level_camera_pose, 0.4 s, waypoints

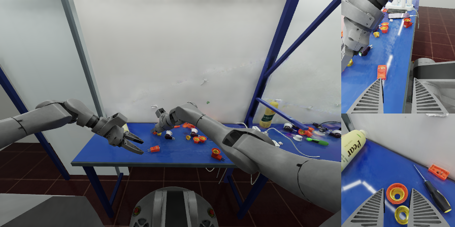R -102 540 706, -43 70 56, 79 0 61, 55. L -150 472 477, 69 71 14, 20 0 -98, 65. Base. Camera 569, 1 50 87, 100 -1 0
R475635427457570556579500561055 L463618369569571514520500402065 B500500500

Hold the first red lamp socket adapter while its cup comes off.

R480619421454568557578501563057 L462618369569571514520500402066
